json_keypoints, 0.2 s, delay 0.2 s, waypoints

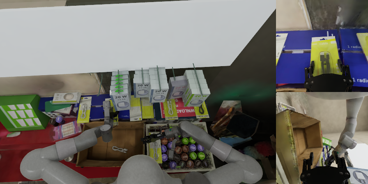R 260 -19 277, -19 96 -19, 6 20 98, 60. L 488 204 228, 78 4 -62, 6 -100 0, 69. Camera 71 11 1237, 49 -1 -87, -5 -100 -2
{"right": {"points": [282.0, -134.8, 299.8, 257.5, -27.0, 238.3, 262.1, -11.0, 316.6]}, "left": {"points": [393.7, 198.6, 301.8, 490.4, 159.1, 227.8, 485.3, 248.2, 227.4]}}

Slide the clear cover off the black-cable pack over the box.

{"right": {"points": [282.2, -135.4, 300.0, 257.7, -27.6, 238.7, 262.2, -11.7, 316.7]}, "left": {"points": [393.7, 199.7, 301.5, 489.4, 174.0, 227.3, 486.6, 234.2, 227.3]}}
